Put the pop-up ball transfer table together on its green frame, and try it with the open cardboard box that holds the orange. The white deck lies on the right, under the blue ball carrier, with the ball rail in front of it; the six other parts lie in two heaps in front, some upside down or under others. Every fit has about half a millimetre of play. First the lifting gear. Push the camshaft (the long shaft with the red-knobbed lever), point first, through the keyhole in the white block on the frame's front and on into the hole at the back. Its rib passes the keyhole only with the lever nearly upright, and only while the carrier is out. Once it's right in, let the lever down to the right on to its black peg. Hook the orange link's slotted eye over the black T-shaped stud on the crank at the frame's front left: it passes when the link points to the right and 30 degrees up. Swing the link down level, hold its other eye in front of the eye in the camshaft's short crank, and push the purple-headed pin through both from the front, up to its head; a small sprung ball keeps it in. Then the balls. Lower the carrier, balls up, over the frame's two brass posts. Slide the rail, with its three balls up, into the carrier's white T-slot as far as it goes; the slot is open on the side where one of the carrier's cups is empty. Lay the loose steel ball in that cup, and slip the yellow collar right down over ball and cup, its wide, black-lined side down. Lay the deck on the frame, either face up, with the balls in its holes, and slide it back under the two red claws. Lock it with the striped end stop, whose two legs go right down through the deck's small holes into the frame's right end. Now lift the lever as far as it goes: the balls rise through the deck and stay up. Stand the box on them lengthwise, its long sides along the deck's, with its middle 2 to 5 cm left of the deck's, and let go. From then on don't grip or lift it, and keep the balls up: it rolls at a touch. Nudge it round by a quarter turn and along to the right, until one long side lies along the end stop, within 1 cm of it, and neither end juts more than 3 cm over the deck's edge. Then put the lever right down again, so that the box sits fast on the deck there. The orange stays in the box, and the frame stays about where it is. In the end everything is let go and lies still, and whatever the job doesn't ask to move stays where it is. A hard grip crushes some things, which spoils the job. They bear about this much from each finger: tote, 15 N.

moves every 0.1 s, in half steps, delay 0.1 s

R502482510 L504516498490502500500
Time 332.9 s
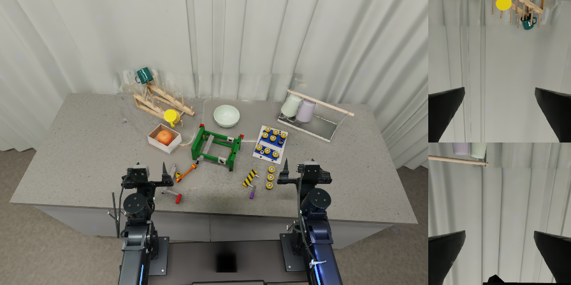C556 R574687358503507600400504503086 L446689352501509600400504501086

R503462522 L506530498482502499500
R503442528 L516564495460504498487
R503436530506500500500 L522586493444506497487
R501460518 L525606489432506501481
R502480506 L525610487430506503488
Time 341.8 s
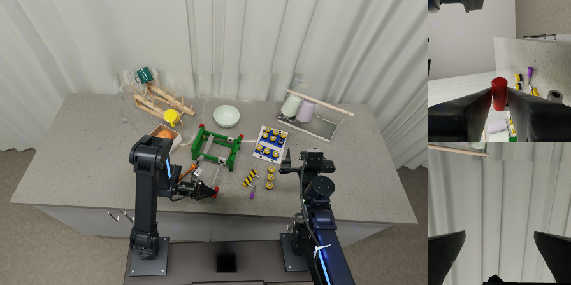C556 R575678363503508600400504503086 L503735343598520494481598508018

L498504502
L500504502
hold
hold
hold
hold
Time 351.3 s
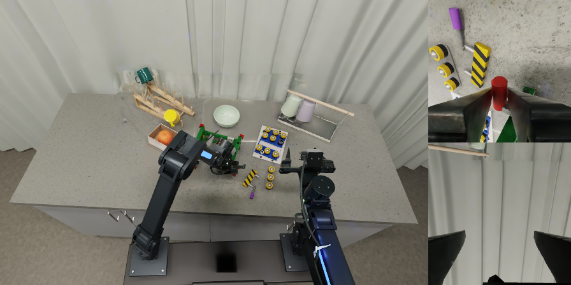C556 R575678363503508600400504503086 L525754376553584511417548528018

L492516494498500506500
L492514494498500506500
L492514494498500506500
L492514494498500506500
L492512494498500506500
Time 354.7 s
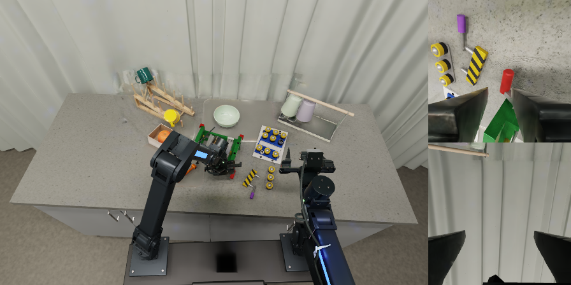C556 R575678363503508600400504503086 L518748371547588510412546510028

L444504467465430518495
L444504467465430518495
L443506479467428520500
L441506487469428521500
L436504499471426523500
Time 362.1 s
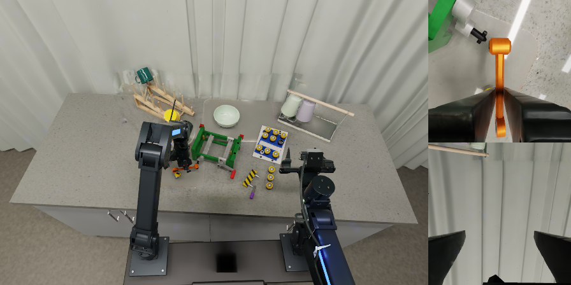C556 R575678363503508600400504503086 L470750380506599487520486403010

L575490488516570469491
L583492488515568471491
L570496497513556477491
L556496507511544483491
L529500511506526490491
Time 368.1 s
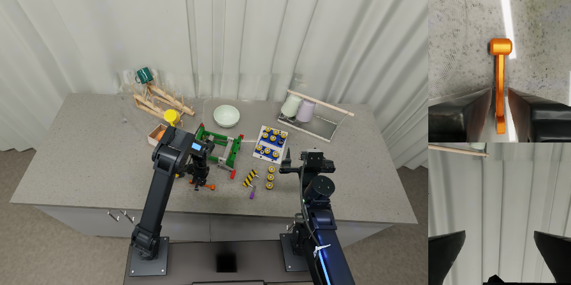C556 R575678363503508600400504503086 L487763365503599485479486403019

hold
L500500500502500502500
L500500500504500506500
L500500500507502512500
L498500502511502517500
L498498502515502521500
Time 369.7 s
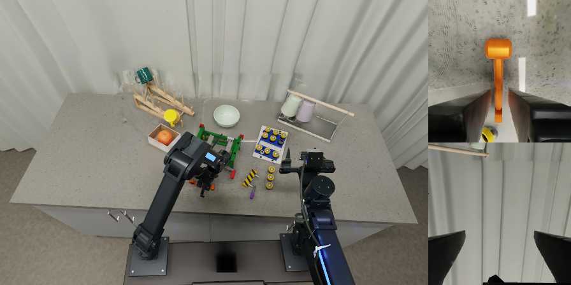C556 R575678363503508600400504503086 L486764365470595507477500403019

hold
L494502502
L494506502
L492508504502500502500
L492510504
L494506504502502500481
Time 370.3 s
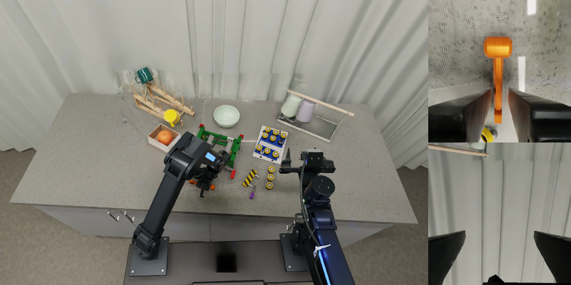C556 R575678363503508600400504503086 L485765366469595508477501403019

L498502502500502500481
L500500502500502500491
L500500502500502500491
L500500502500500500491
hold
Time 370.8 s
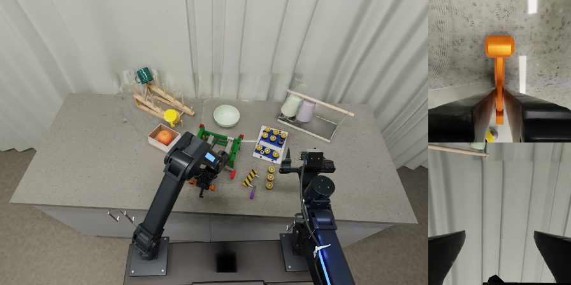C556 R575678363503508600400504503086 L485765366469595508477501403010

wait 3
L500494500
L500486498
L500470502498500498491
L502456506496500494491
L505452518489502477491
L509454526484504463491
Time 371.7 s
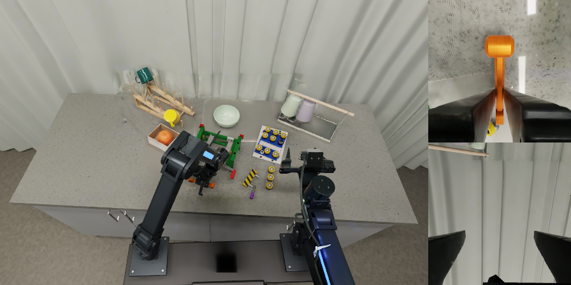C556 R575678363503508600400504503086 L485759367473596505477499403010

L512460541481508447491
L518462547481512435491
L520470547487514439491
L522474543493514448491
L523486529496512468491
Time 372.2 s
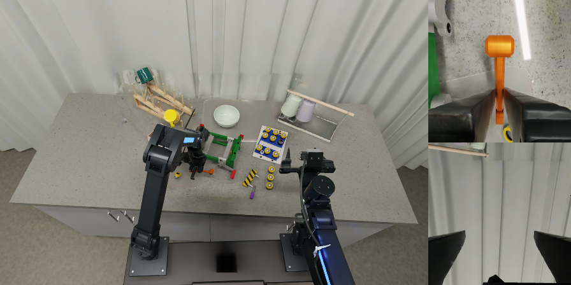C556 R575678363503508600400504503086 L486752378511599495473499404010

L517496517497508482491
L514498507498504492491
L510498502
L506498500
L506498500
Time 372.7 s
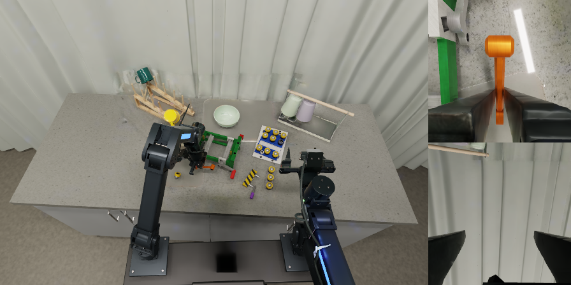C556 R575678363503508600400504503086 L488751381521597493469500405010

L506498500
L506498500
L504498500
hold
hold
hold
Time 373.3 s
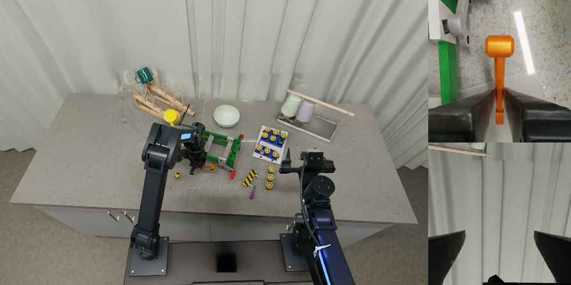C556 R575678363503508600400504503086 L488751381522597493469500405010

L502500502
L500500504
L502500506502498498491
L502502506504498498491
L502502506504496498491
L502500508504496498491
L502498510
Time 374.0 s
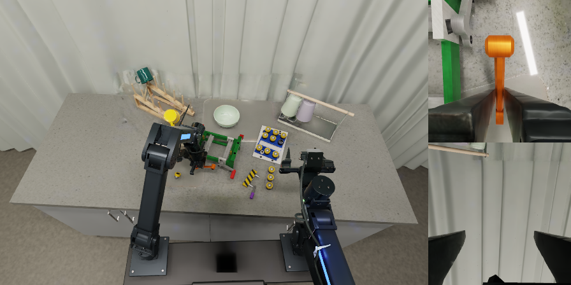C556 R575678363503508600400504503086 L489752382524597495470502405010

L501498512502496498491
L503498512
L503498514
L503500512
L503500514
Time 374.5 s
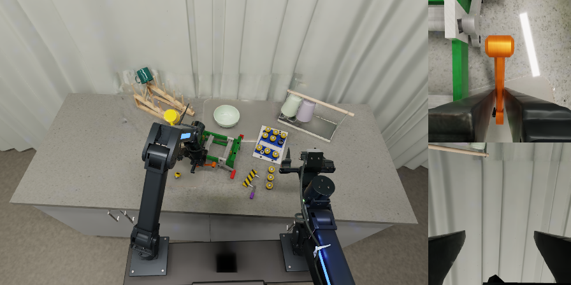C556 R575678363503508600400504503086 L489752384525597496471504404010

L503500516
L503500518
L501498518
L501500514
L499500512
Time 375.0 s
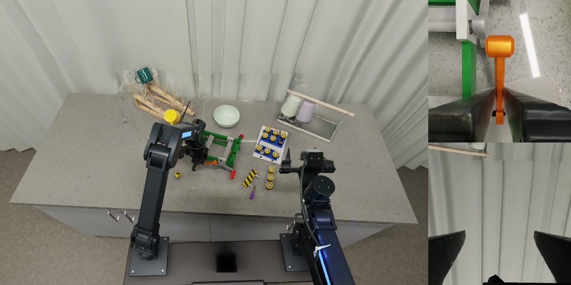C556 R575678363503508600400504503086 L490752387525597496471504404010

L500500510
L498500506
L498500504
L498500504
L498500504
L498500504
L498500504
L498500502
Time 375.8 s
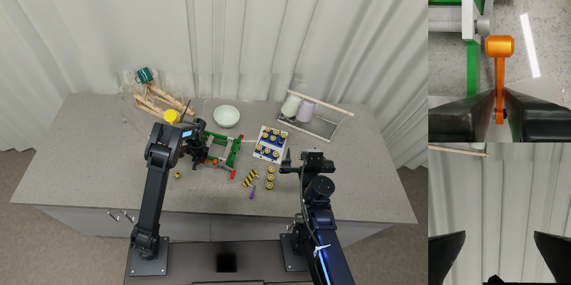C556 R575678363503508600400504503086 L491752388525597496472504404010

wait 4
L498502502502500506491
L498504500504500510491
L498506498507500522491
L500510496511500531491
L500514496512498539491
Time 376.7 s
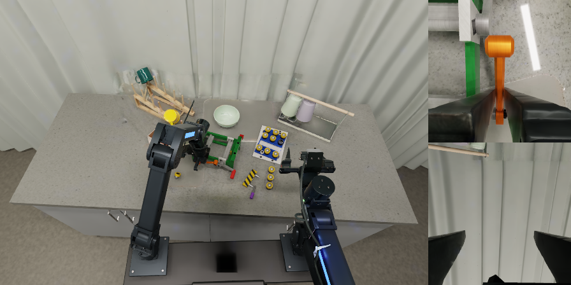C556 R575678363503508600400504503086 L491753388516599499471504404010

L500514498514498539491
L498514498514496539491
L498514498516496539491
L496508498511498525491
L496508498511498523491
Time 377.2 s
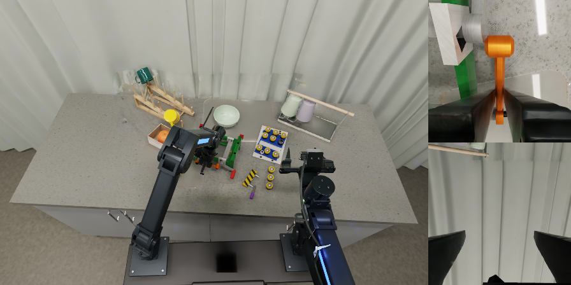C556 R575678363503508600400504503086 L491756388487599511470506405010

L496510498513498527491
L494510498513498529491
L496508498511498521491
L496506498506498510491
L496504498502500506491
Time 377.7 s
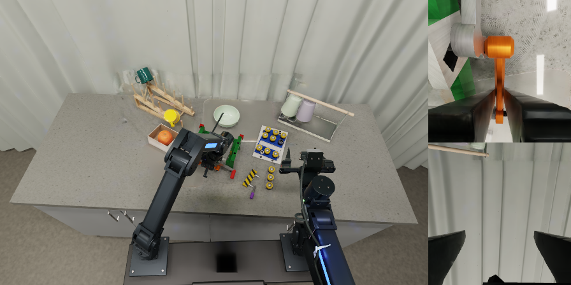C556 R575678363503508600400504503086 L491758388471594519469510405010

L496502498
L496502498
L496502498
L496502498
L496502498
L496502498
L496502498
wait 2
R496510500494496492500 L498502498500500502514
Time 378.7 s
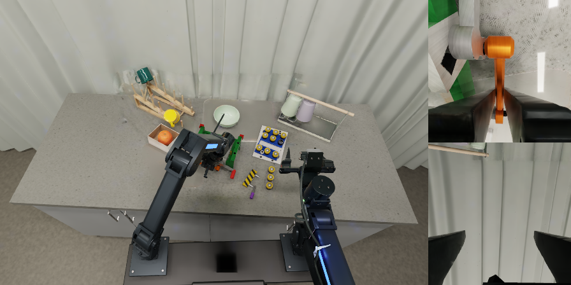C556 R575678363503508600400504503086 L491758388471594520469510406010

R492520500489494483500 L498502498500500502508
R482540497476486465485 L502494496498500500505
R476554495468480452485 L512486495498500494500
R470568493463474442479 L516466493498500494500
R468572492461470438487 L520448491498500494500
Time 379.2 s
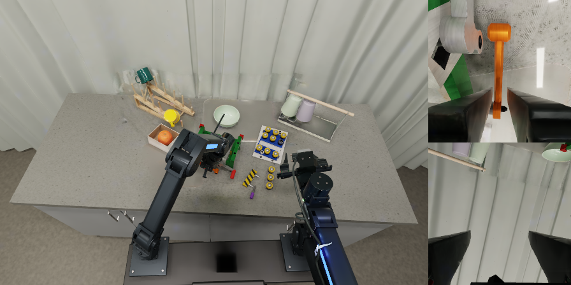C556 R571687362497526597405530489066 L489756388467592520469510405018

R468572492461464438481 L506430494498500494500
R470568493463462438487 L490420500498502494500
R470568491465458440481 L466412506498502494500
R470566491467454442487 L449408510496502494500
R472566491469450444485 L449412510496502496500
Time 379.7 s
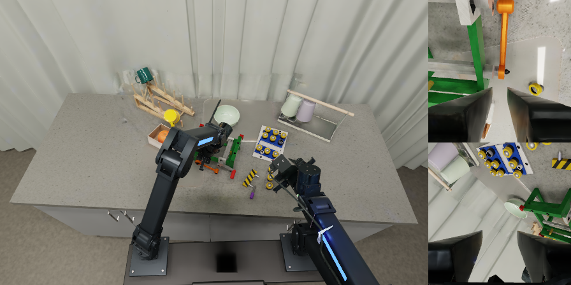C556 R565702360489554583432557454039 L485739389468592521470511405018

R470564491471448447491 L454418508496504496500
R468564490470444451494 L472440505496504494500
R470564491472442453500 L484456503496504494500
R470564491472440457500 L500478500496504494500
R468562490472436459500 L508490498498504494500
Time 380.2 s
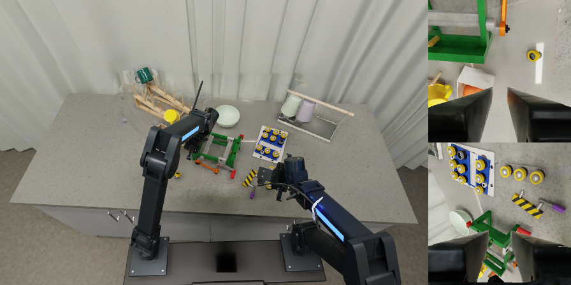C556 R558720358486580558489557419027 L474724391467592520470510405018

R469562488470434462500 L512496499498502492500
R469564486470432464500 L514496499500502492500
R469566484469430468500 L514496499500502492500
R469566484469430472500 L514496501500502494500
R469564482467430476500 L512498501
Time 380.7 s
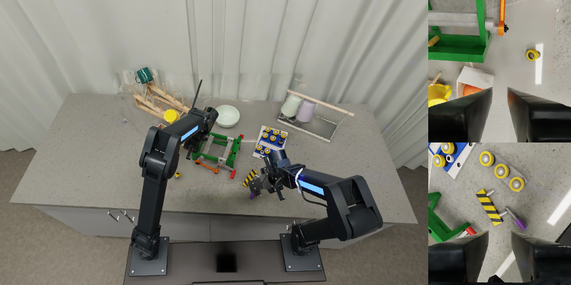C556 R552734357488594531546533417027 L474724391469593520470510405018

R471564481465428478500 L508500500
R471566477465428480500 L506500498
R473566475463426482500
R477562473467436486500
R483560473468446490500
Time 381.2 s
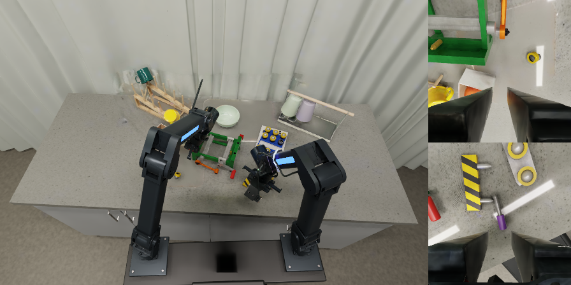C556 R546747356494600506583508445027 L476724391470593520469510405018

R489546473476466495500
R495532476484482497500
R499516478490492500500
R501510480492496500500
R501506482492498500500
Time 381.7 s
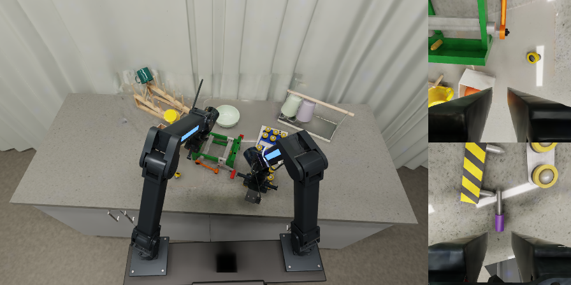C556 R544754355497600496593501462027 L476724391470593520469510405018

R503506480492498500500
R503506480492498500500
R503506480492498500500
R503504484492500500500
R501502488
